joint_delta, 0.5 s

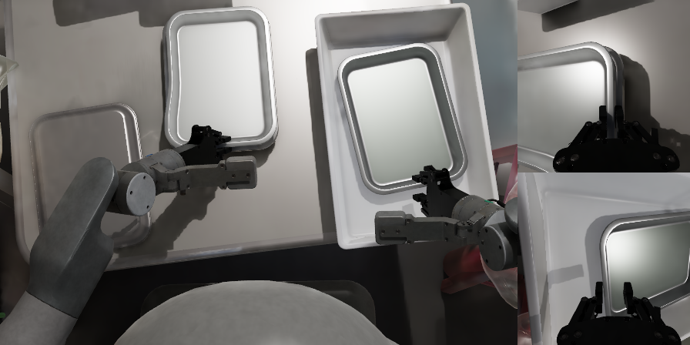R joints 9 76 -57 -115 -9 19 20, 322 -264 67, 43 27 -86, 88 8 47, 25. L joints -1 23 29 -97 40 12 -48, 403 51 50, 43 -52 -74, -88 -5 -47, 10. Camera 118 -2 1200, 20 0 -98, -2 -100 0

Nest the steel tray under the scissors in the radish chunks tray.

R500500500500500500500501 L508505498481500508498517
